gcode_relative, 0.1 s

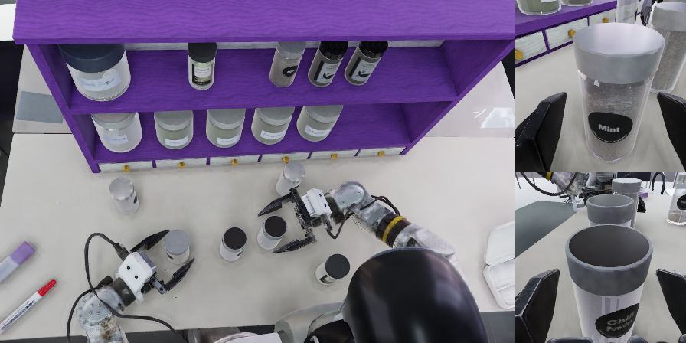R 226 40 56, -28 94 -19, 96 29 0, 70. L 210 216 47, 60 -79 -14, -79 -61 0, 66. Camera 13 201 859, 38 -17 -91, -12 -98 13

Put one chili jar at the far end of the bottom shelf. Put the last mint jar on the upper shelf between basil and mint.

T1 G91 G1 X0.0 Y0.0 Z0.0 A0.0 B0.0 C0.0 S70.5
T2 G91 G1 X-0.3 Y0.3 Z0.1 A0.0 B0.0 C0.0 S65.4
